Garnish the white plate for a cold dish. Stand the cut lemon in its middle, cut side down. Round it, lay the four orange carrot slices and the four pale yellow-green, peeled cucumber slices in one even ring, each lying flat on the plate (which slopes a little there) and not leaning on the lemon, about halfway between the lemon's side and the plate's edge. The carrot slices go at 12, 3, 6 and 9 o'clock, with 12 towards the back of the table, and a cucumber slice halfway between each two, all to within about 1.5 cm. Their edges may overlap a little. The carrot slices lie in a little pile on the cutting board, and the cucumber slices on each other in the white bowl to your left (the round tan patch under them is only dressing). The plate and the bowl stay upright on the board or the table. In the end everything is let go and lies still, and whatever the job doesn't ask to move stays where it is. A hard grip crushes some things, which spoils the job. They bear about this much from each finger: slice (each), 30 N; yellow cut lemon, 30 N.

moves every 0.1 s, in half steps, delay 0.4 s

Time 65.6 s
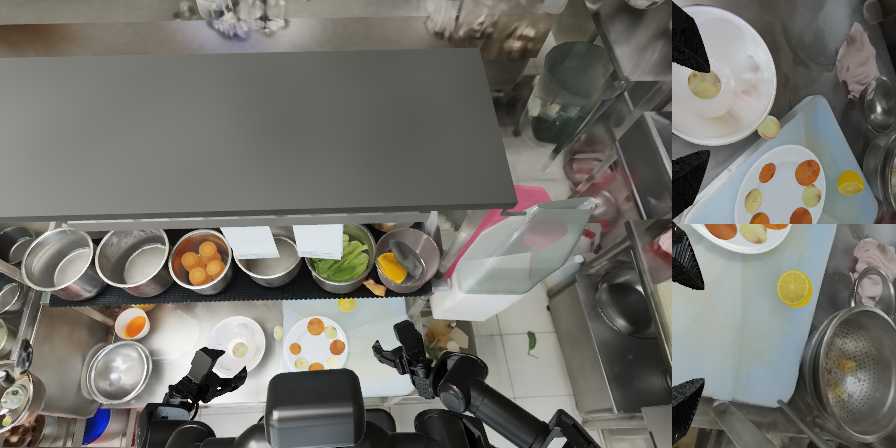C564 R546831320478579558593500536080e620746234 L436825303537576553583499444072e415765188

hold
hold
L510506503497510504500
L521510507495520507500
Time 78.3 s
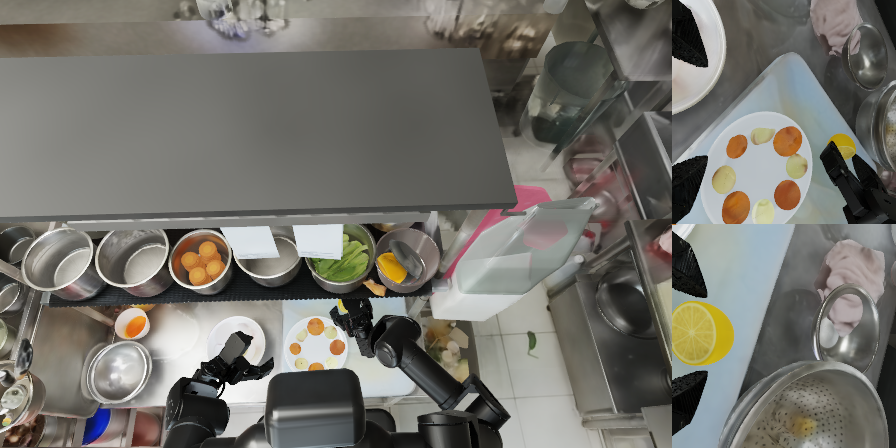C564 R515847351482576562593494536068e586779257 L455828312545577546572499431080e413776203

R500500500500500500492 L510490503489500480500
R500500500500500500492 L507490505489500480500
R500500500500500500492 L509488505489500478500
R500500500500500500492 L509490505487500478500
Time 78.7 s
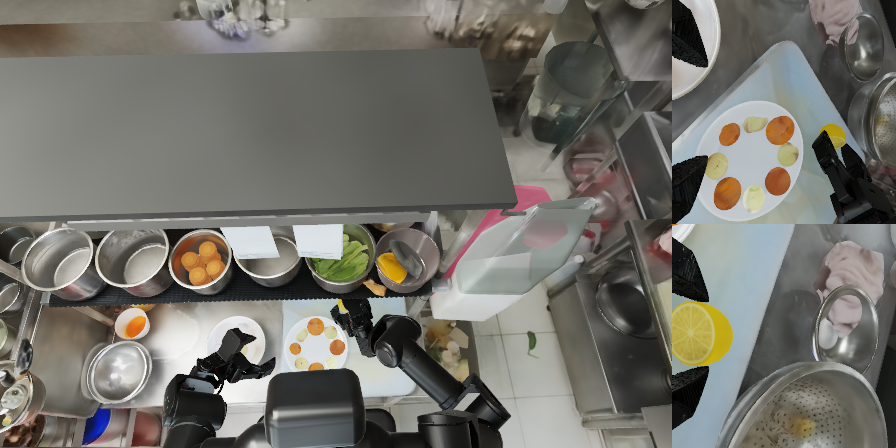C564 R515847351481576562593493536059e586779257 L458827311553574541571488430080e414777205

R500500500500500500492 L509490505487500478500e494510527
R500500500500500500492 L509490505487500478500e492508525
R500502500500500500495 L506492503487500478500
R500482500500500500495 L510490503487500478500
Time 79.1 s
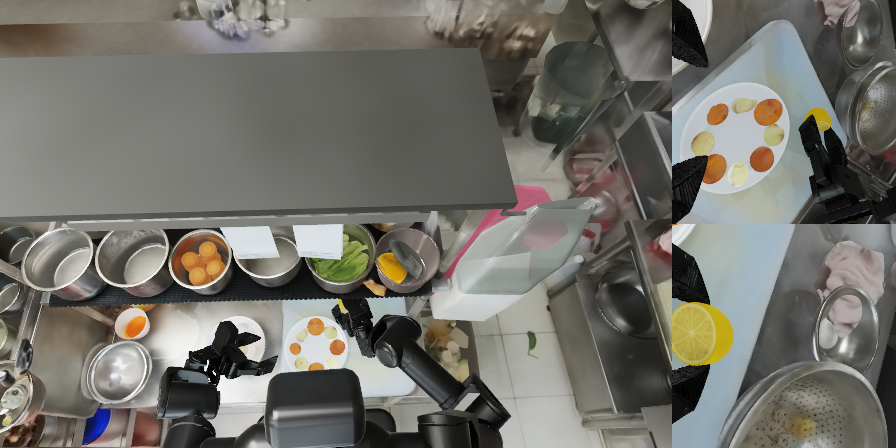C564 R515847351481576562593493536052e586779257 L461824311565568534566471431080e415780210

R500462498500500500506 L512490504487498478500
R493444495504498503500 L511490506489500476500
R488438488508496503500 L512490504487500476500
R476446470523486512500 L510490503487500478500e492504523
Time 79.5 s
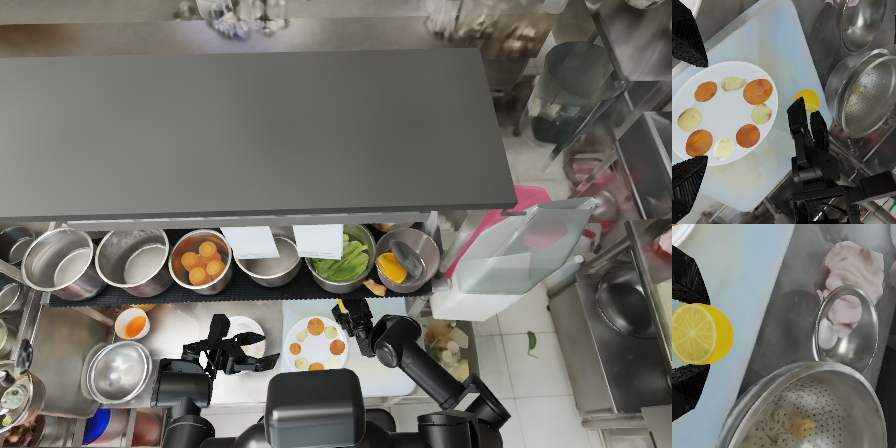C564 R515847350481576562593493536051e587779257 L465822311577558527559453434080e415782215

R466452456540476518500 L512488504487500478500e491502521
R463472426542470518500 L508494503487500478500
R457482413540468518500 L510492503487500476500
R456484414540468518500 L512490504487500478500
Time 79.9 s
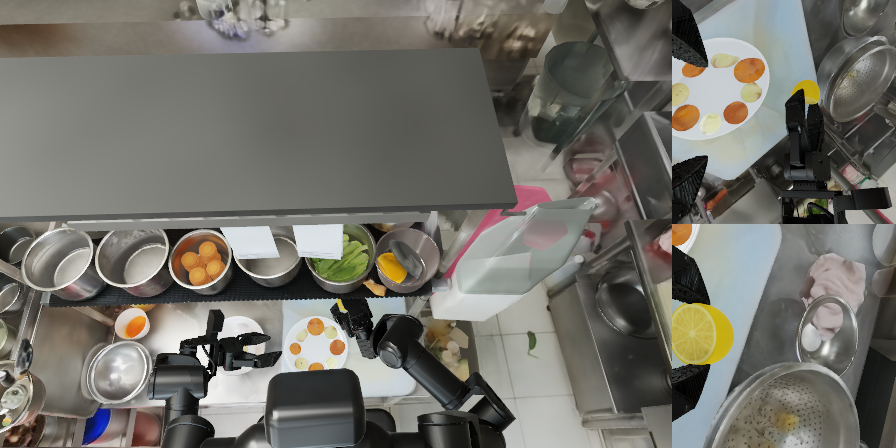C564 R513835349478572566592494538051e590777255 L469819311586546522549438439080e416784219

R460488417540470518500 L512490504487500478500
R461486421542470518500e490506458 L514490504487500476500
R459486423541470520500e472520469 L512492502487500478500e493500517
R458484431541472520500 L510492502489500482500e488498514
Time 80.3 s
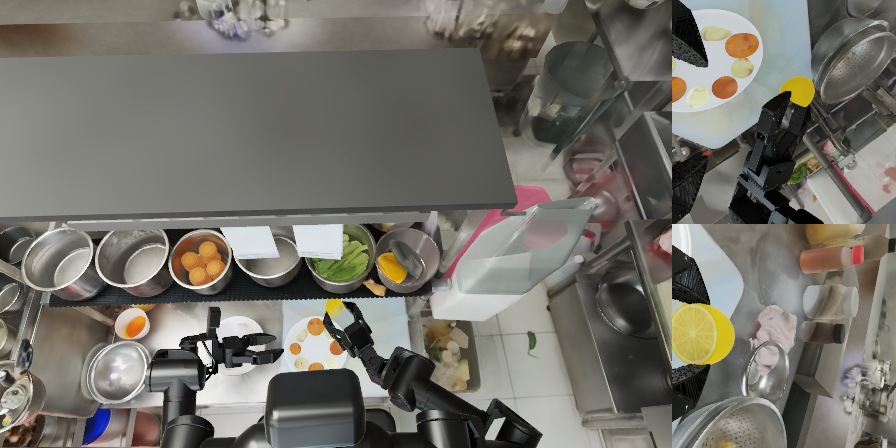C564 R503825339454541579584492554051e601771242 L472816311593532518536425445080e416785223

R457480437541474520500 L504498501490502486500
R464482454534480515500 L506498501492502489500
R472488469525484512500 L504498501493500491500
R485492490513492506500 L502498500497500493500
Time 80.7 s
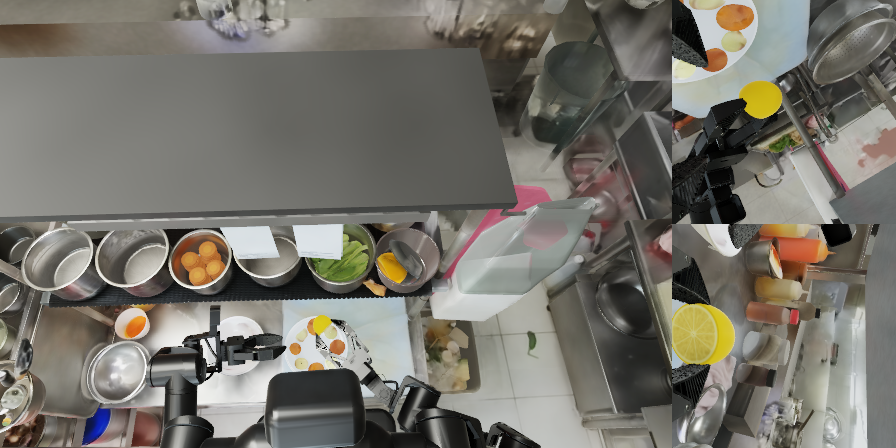C564 R495818324432506573572483568051e599772235 L475813312597517515523415452080e417786227

R495498503
R499496504
R499498504
R499498504
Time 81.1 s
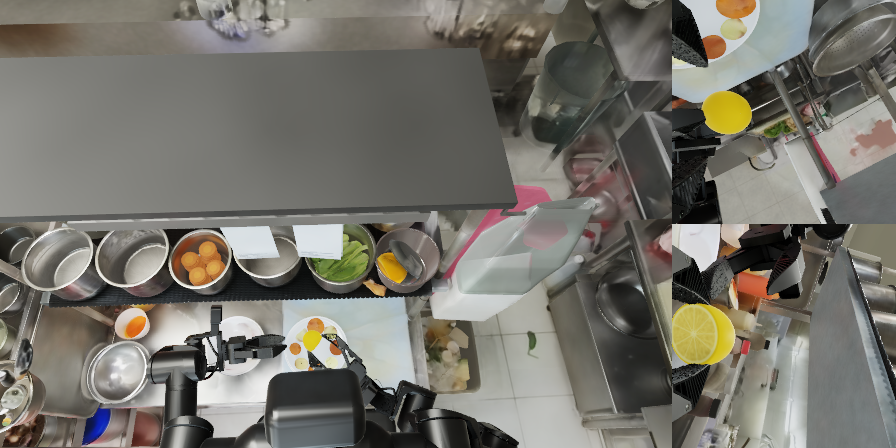C564 R488815314423484562564475573051e591778237 L476813312598511514516412456080e417786229

R500498502
hold
hold
hold
L514502502
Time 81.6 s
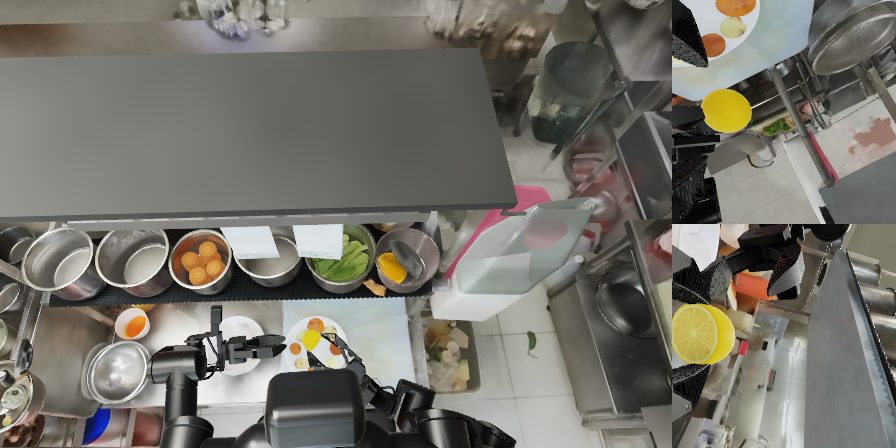C564 R488815314423483562564474573051e590778238 L476813312599510514515411456080e417786229

L530504503
L548506503500500500495
L554506504500500500495
L548504505500500498493e510502502
L538502506500500500495e498500502
L526506502
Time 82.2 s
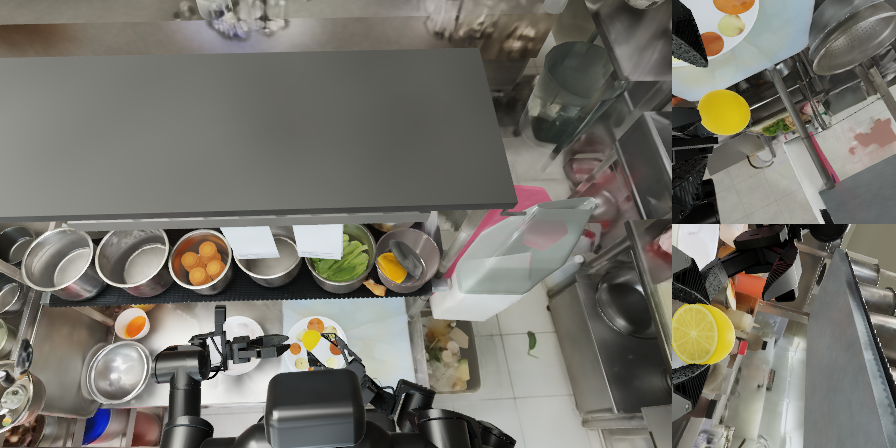C564 R488814314423483562564474573051e590779238 L479813312599510514515411456080e418787229

L528502502
L518500503500500498495
L508498501500500498495e486496500
L500500500500500500492e478494499
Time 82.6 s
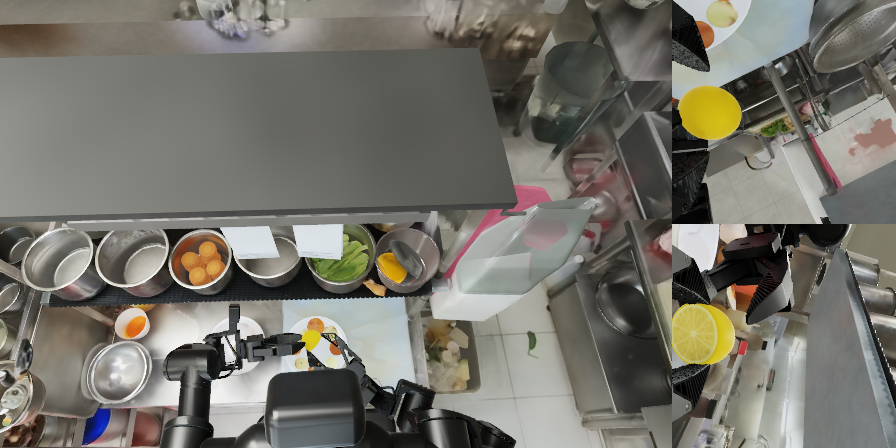C564 R488814314423483562564474573051e590779238 L489815313598510514515411456073e421788230

L496506497500500502492
L500504498500500502492
L500502498500500502492
L500500500500500500492e480494499
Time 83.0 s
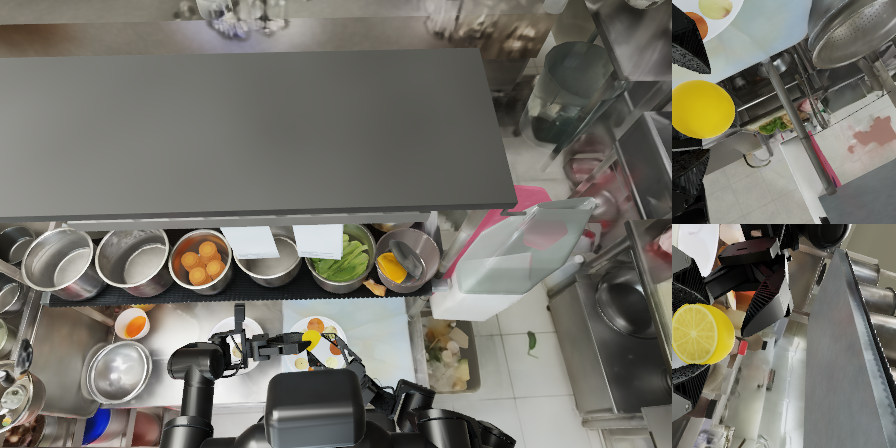C564 R488814314423483562564474573051e590779238 L492814314599509514514411456069e422788230

L500500500500500500492e478494501
L498506498500500502492
L502500500500500500492
L500498500500500500492
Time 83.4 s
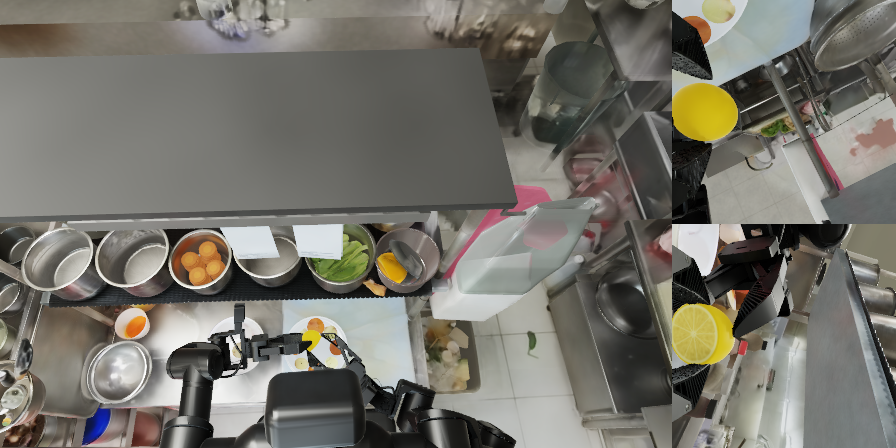C564 R488814314423483562564474573051e590779238 L492814314599509514515411456059e420787230

L500498500500500500492
L500498500500500500493
L502498500500500498495
L502498500500500498495
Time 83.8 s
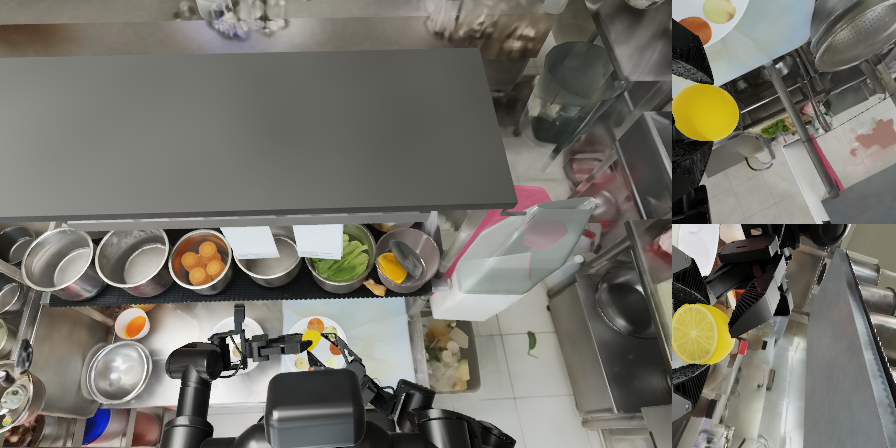C564 R488814314423483562564474572051e590779238 L491815313598510514515411456050e418787230

L500498500500500500495
L500498500500500500506
hold
hold
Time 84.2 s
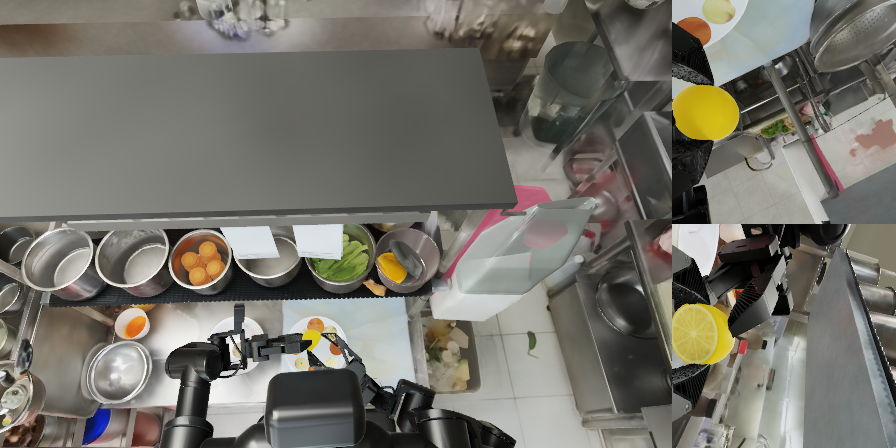C564 R488814315423483562564474572051e590779238 L491815314598510514515411456047e418787230

hold
R498500500500500500528
R498500500500500500528
R500500500500500500522
R502500500500500500509
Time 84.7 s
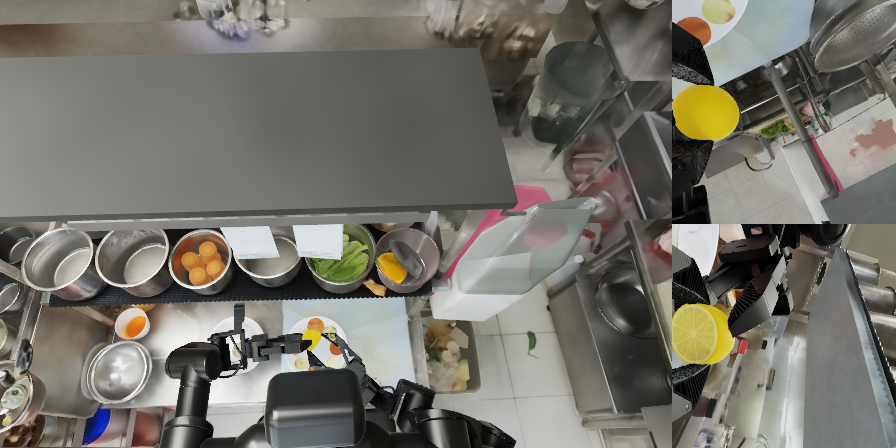C564 R488814315423483562564474572051e590779238 L491815314598510514515411456047e418787230

hold
hold
hold
hold
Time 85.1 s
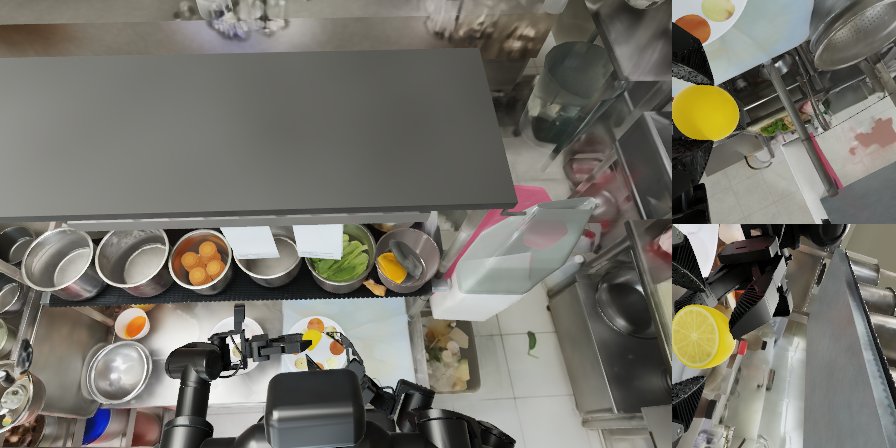C564 R488814314423483562564474573077e590779238 L491814313599509514515411456047e418787230

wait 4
R514504490
R527506480
R550516465 L500510500508500511500
R565516457 L502522500517500523500
R577512473493502495500 L502532498525502536500
R582500492487502494500 L502540498532502545500e469486477
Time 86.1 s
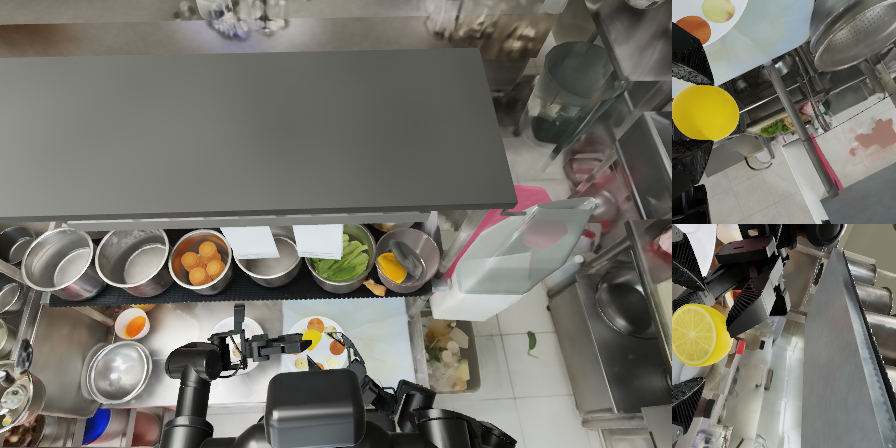C564 R489814313423482561564474572078e591778238 L491815313598510514515411456047e418786230

R582488504485502494500 L505540497535502550500e467484475
R580486508485502492500 L505544491533504550500
R564486506489502492500 L509540491533504548500
R550490504491500495500 L509540493533504550500
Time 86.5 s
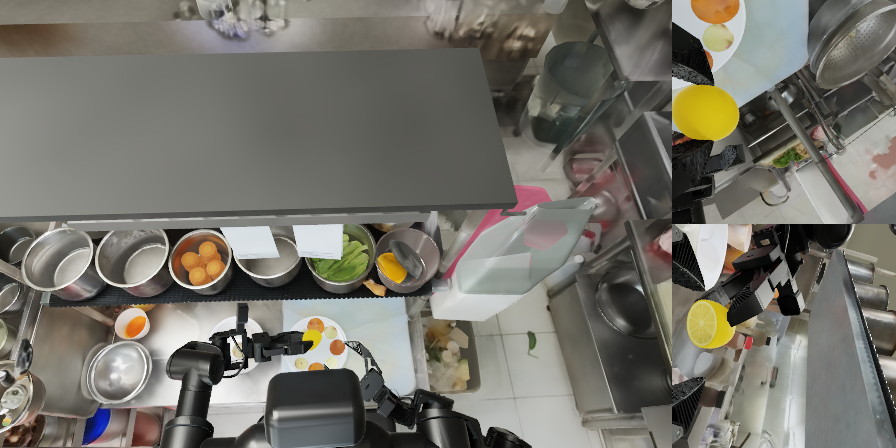C564 R503815308424485563565476573078e598772235 L491820315594528518533424444047e416786227

R524496500494500497500 L510540489533504548500
R507500497e503494492 L512540490533506548500
L512542488526504540500
L514538488520504531500
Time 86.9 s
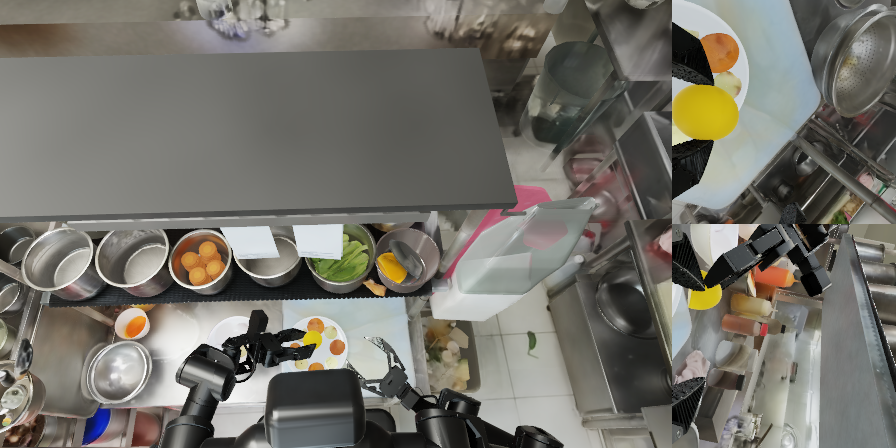C564 R517812310425494565565480573078e610762235 L490830317578555529557458429047e411783223

L510546489510504516500
L507552491
L495546495
L497534495
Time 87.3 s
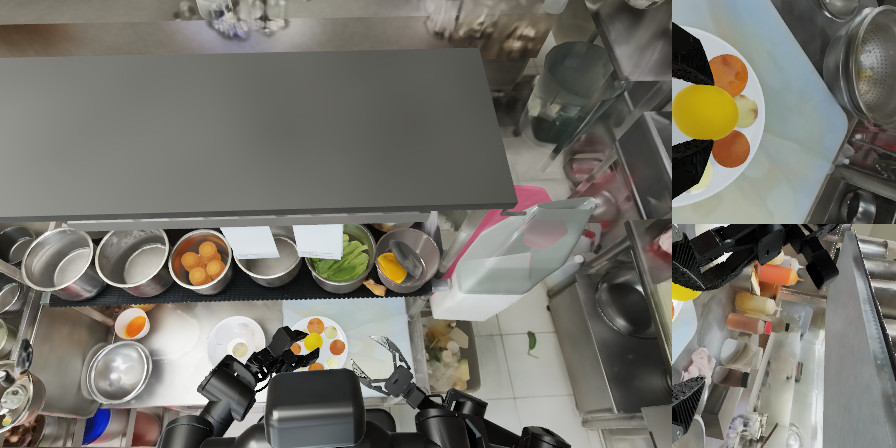C564 R520812310425496566565481573078e612759234 L490838317557570543564495423047e409782222

L499518496
L501508496
hold
hold
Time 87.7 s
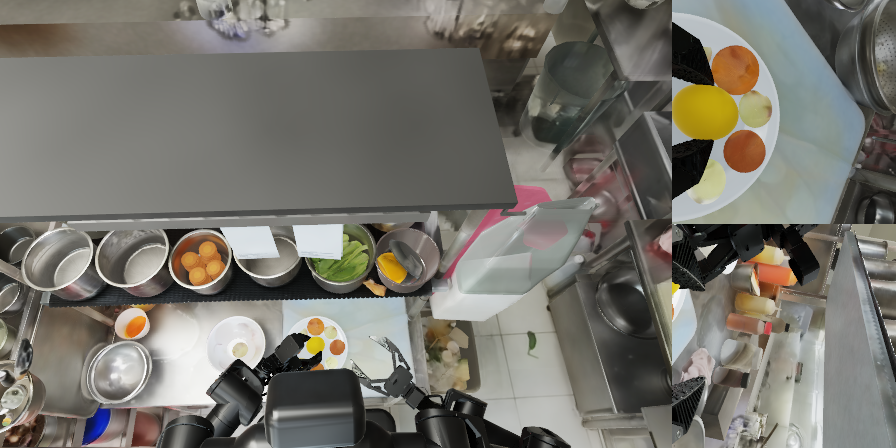C564 R519812310425495566565481573078e612759234 L491846316555571544563500422047e409782222

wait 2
L499502494
L500502490
L499500492500500500525
L499500496500500500525
L498500500500500500520
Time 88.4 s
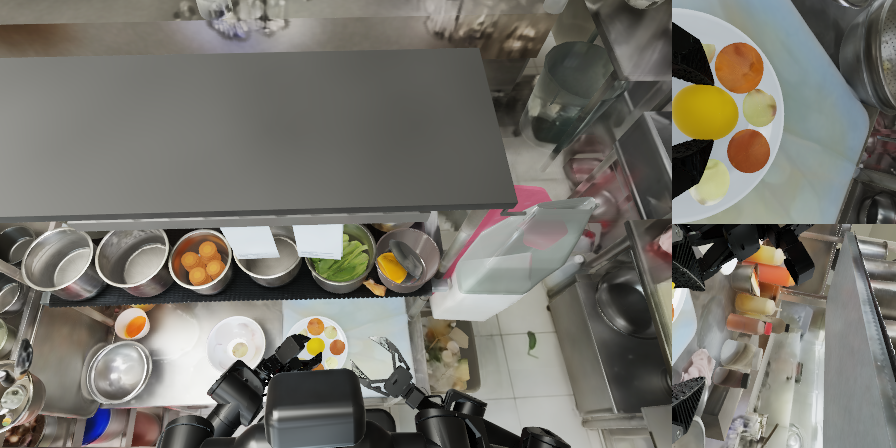C564 R519812310425496565565481574078e612759234 L491848316555571544563499422047e409782221

L498500500500500500508
hold
hold
L498482500
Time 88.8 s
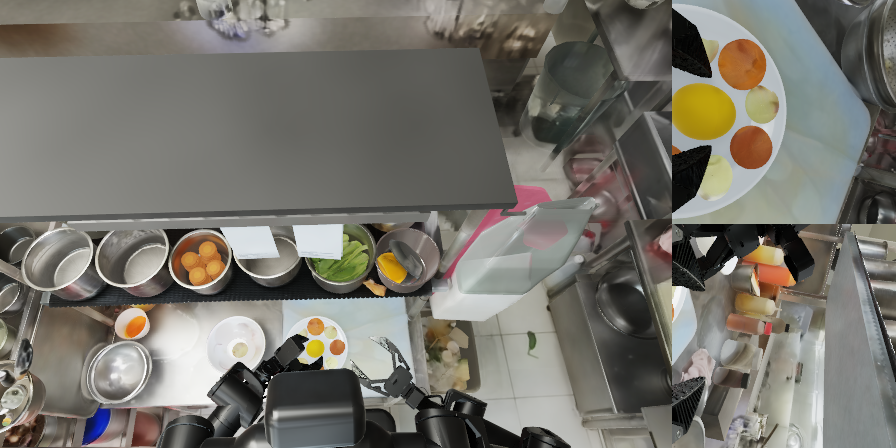C564 R519812310425496565565481574078e612759234 L492848315555571544563499422067e409781221

L500464500
L488440502
L475426502
L445440506497500506500
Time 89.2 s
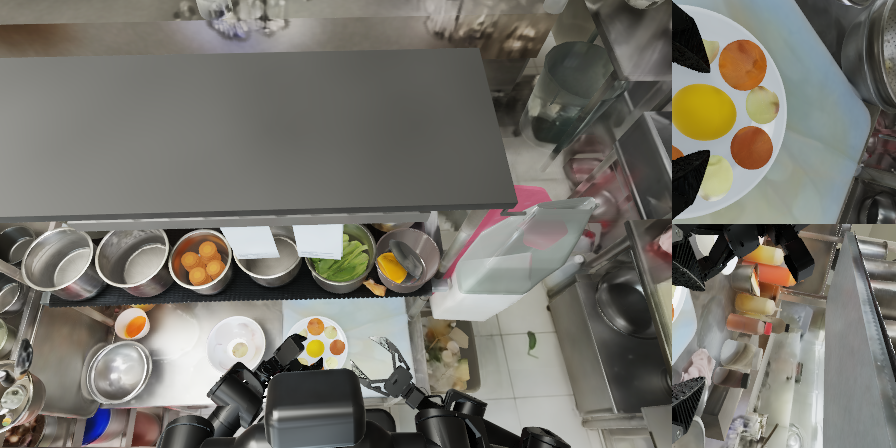C564 R519812310425496565565481574078e612759234 L491847315555571544563499422071e409781220

L422458504492500511500
L408472508494500513500
L405478510497500510500
L404488506494500511500
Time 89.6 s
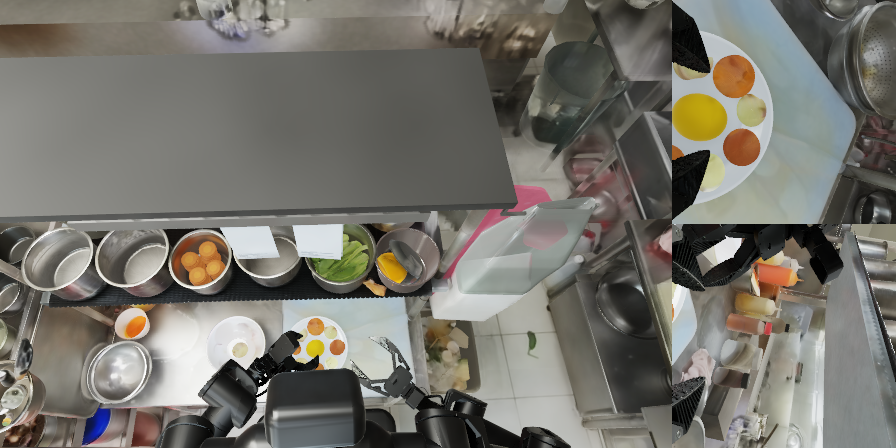C564 R519812310425496565565481574078e612759234 L487836314555572543563499422071e406780221

L402490503492498511500
L422490504495498509500
L439492505495498507500
L469496501
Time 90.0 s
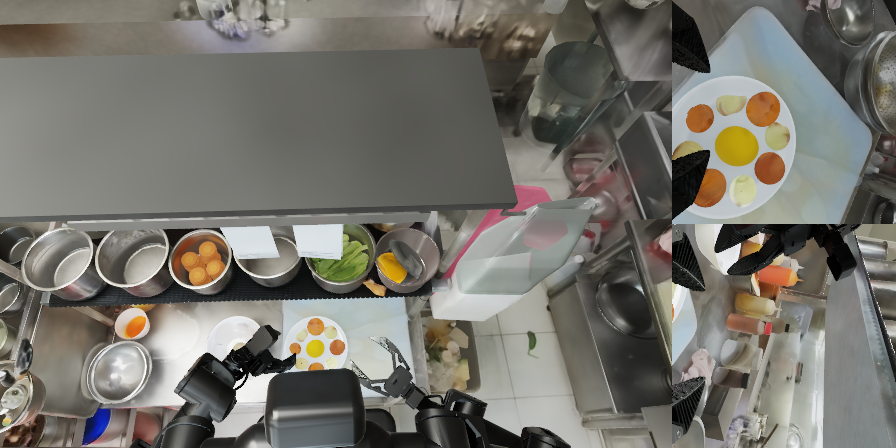C564 R519812310425496565565481574078e612759234 L470831315549578539562499422071e397775223

L488498502
hold
hold
hold
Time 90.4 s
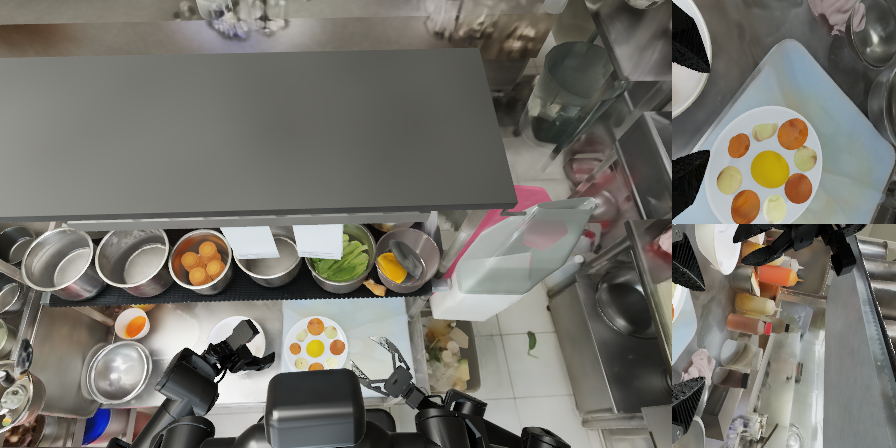C564 R519812310425496565565481574078e612759234 L456829315545582536563499422071e391770223

hold
hold
hold
hold
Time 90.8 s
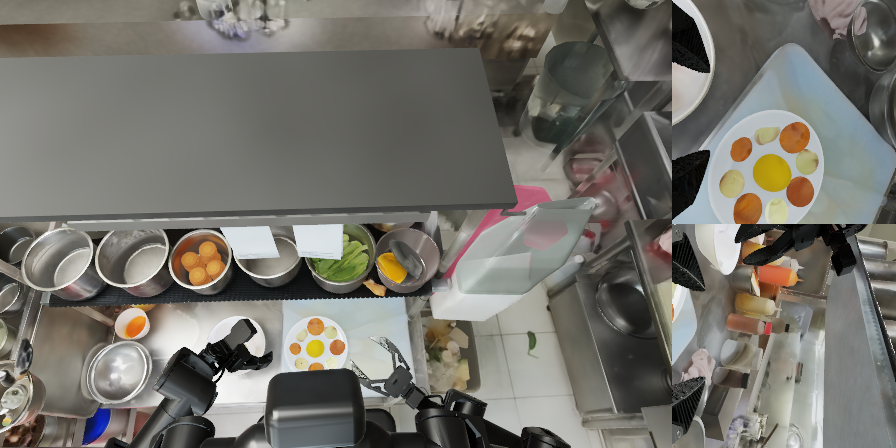C564 R519812310425496565565481574078e612759234 L455829316545582536563499422071e391770223

hold
hold
hold
hold
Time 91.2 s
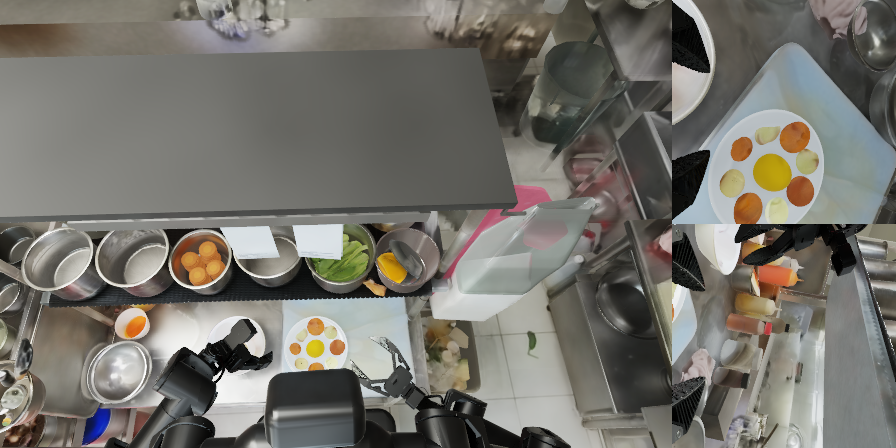C564 R519812310425496565565481574078e612759234 L455829315545582535563499422071e390770223

hold
hold
hold
hold
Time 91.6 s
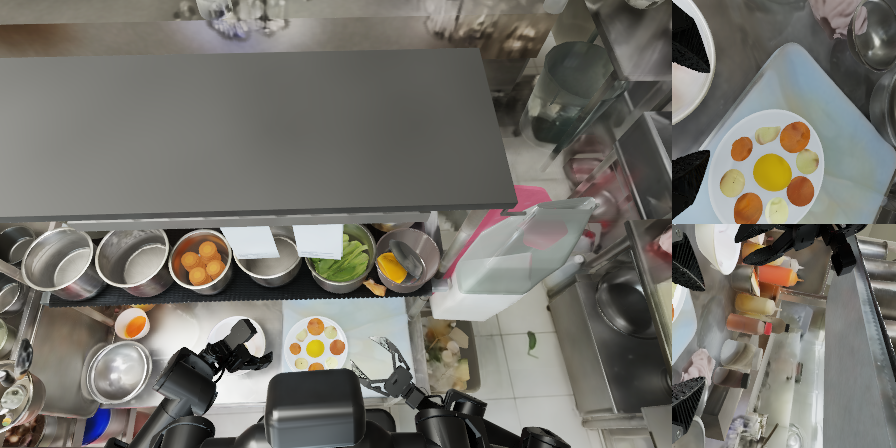C564 R519812310425496565565481574078e612759234 L455829315545582535563499422071e390770223

done
